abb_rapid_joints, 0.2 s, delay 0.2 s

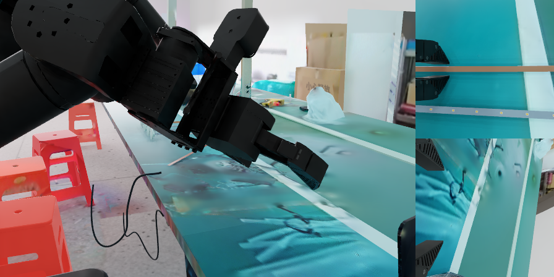R joints 28 -21 -50 -134 -9 53 62, 366 -451 154, 74 30 -60, 37 -93 -1, 108. L joints 64 141 10 -73 139 46 23, 414 547 19, -11 44 -89, -4 -90 -44, 20. Camera 85 -878 340, 34 91 -26, 94 -35 0
T_ROB_R: MoveAbsJ [28.0,-20.9,-49.5,-134.1,-9.1,52.9,61.8], vmax, fine, tool0;
T_ROB_R: g_MoveTo 107.8;
T_ROB_L: MoveAbsJ [63.8,140.8,9.6,-72.8,138.7,46.0,22.7], vmax, fine, tool0;
T_ROB_L: g_MoveTo 20.0;

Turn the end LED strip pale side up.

T_ROB_L: MoveAbsJ [58.9,132.0,8.9,-72.0,125.9,46.3,1.4], vmax, fine, tool0;
T_ROB_L: g_MoveTo 19.9;
